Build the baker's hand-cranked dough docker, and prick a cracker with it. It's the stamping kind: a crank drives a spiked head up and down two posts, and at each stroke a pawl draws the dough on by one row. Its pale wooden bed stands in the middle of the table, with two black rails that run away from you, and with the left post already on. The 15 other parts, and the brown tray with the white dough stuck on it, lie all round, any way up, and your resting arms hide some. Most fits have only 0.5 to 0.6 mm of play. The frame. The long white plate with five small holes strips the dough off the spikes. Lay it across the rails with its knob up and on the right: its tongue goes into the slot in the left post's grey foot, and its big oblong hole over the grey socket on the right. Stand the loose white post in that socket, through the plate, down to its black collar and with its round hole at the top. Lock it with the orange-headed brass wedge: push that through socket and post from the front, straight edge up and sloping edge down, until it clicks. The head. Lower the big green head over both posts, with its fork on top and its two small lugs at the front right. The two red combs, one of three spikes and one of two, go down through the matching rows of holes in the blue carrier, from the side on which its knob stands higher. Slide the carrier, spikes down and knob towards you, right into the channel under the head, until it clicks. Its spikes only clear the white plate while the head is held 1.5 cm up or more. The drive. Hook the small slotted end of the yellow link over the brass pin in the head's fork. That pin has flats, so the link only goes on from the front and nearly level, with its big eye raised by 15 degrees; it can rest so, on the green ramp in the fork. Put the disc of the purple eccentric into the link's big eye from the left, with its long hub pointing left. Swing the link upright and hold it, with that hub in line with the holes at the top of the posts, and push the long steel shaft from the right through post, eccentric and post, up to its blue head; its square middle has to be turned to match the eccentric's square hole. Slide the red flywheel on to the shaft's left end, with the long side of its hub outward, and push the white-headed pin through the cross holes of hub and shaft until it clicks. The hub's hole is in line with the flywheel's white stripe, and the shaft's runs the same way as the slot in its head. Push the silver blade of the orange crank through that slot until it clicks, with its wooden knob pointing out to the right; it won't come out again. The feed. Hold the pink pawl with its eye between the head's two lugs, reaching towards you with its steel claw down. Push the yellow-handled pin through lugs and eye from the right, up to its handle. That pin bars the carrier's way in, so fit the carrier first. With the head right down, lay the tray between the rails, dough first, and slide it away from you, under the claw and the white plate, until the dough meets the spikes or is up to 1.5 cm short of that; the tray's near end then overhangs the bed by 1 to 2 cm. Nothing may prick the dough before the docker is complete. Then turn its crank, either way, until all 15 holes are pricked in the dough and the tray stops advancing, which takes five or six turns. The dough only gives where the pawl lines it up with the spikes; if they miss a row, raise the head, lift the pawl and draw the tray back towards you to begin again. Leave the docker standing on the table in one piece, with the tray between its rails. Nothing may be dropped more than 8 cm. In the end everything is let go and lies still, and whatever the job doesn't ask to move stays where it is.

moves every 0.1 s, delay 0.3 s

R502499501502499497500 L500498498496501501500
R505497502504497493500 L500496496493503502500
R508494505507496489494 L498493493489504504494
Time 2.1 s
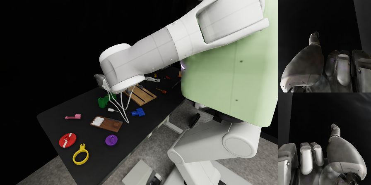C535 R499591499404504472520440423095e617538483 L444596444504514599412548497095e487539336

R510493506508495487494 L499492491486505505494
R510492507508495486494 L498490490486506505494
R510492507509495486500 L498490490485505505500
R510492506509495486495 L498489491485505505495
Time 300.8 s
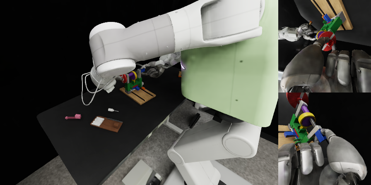C535 R503603467401503489497400500020e620544480 L468603436550572548430500572019e482527335

L503500503
L503500503
L502500502
L502500502
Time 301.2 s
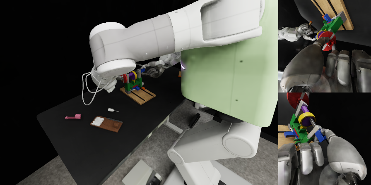C535 R503603467401503489497400500020e620544480 L469603437550572548430500572019e482527335

L503500502
L503500502
L503500502
L503500502
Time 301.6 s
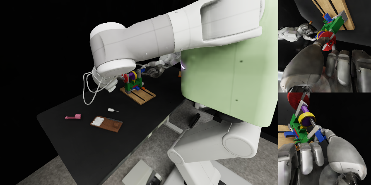C535 R503603467401503489497400500020e620544480 L470603438550572548430500572019e482527336

L502500502
L501500501
hold
hold
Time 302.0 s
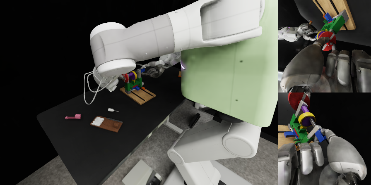C535 R503603467401503489497400500020e620544480 L471603439550572548430500572019e482527336

hold
R500500500500500500514
R500500500500500500509
R501499498500500500515
R503499498500500500510
R506500500
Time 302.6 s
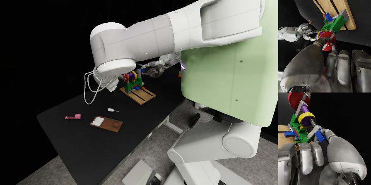C535 R503603467401503488497400500022e620544480 L471603439550572548430500572019e482527336

R508501501
R505501501
R505501501
R507501501
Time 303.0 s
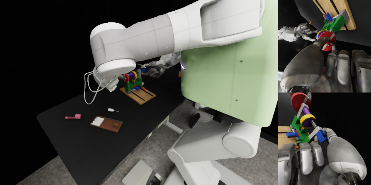C535 R504602466401503488497400501032e621544480 L471603439550572548430500572019e482527336

R507501502
R506501502
R504501502
R504501501
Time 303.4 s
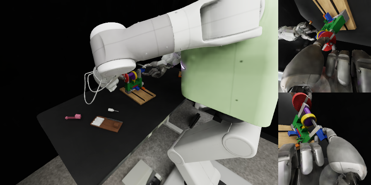C535 R507602466401503488497400501032e623543480 L471603439550572548430500572019e482527336

R504500499
R504501499
R504501500
R504501500
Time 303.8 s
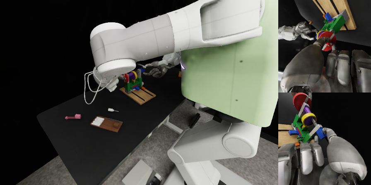C535 R508602466401503488497400501032e625543481 L471603439550572548430500572019e482527336

R504501500
R504501500
R504502500
R504502500
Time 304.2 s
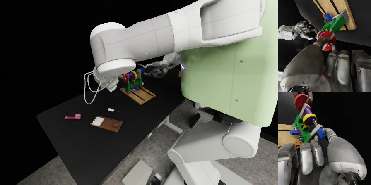C535 R510602465401502488497400501032e626543481 L471603439550572548430500572019e482527336

R504501500
R504501500
R504501500
R502501501
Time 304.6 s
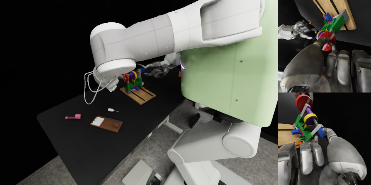C535 R511602464401503488497400501032e627542481 L471603439550572548430500572019e482527336

hold
hold
hold
hold
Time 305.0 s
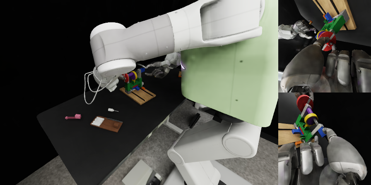C535 R512602464401503488497400501032e627542481 L471603439550572548430500572019e482527336

L499500499500500500514
L499500499500500500511
L499500498500500500514
L498500498500500500510
L497496497
L496492496
L494490495
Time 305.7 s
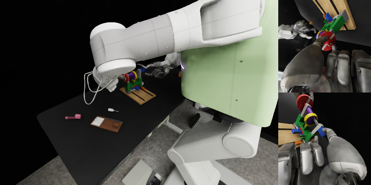C535 R512602464401503488497400501032e627542481 L471603438550572548431500572031e482527336

L493488494
L492484492
L492482491
L491478483497502504500
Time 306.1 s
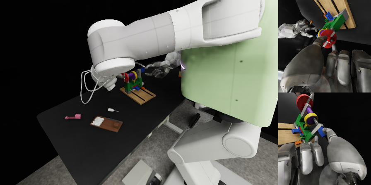C535 R512602464401503488497400501032e627542481 L469600437550572548431500572033e481525333

L490474475494504507500
L489472472493503509500
L490473471493504509500
L491479476495503507500
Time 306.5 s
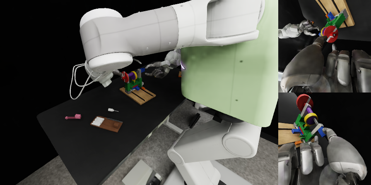C535 R512602464401503488497400501032e627542481 L467591431549575544433500574033e481519326

L493484482496502506500
L497492491498501503500
L498498498
hold
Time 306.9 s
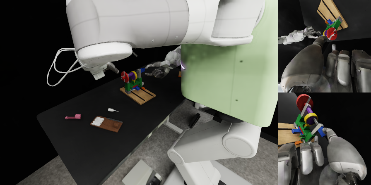C535 R512602464401503488497400501032e627542481 L464581420541584534437499578033e482510317

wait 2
L500505499499500501500e500500501
L501519496495501505500e498500506
L501535493490503511500e497500512
L501547489486506517500e496500517
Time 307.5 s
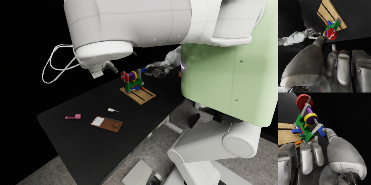C535 R512602464401503488497400501032e627542481 L463581418540586533438499578033e482509315

L499553485485508521500e495499522
L497553482485511524500e495498525
L494549480486515527500e496498528
L492542480488518528500e497497529
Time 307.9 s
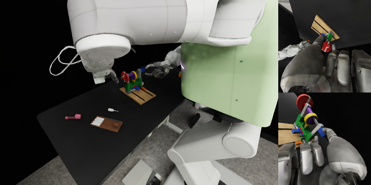C535 R512602464401503488497400501032e627542481 L463598414522596515443501582033e481509321

L491533482491520528500e499497530
L492525486494522526500e500496529
L495517489495523522500e501496528
L498511492497523518500e502496526
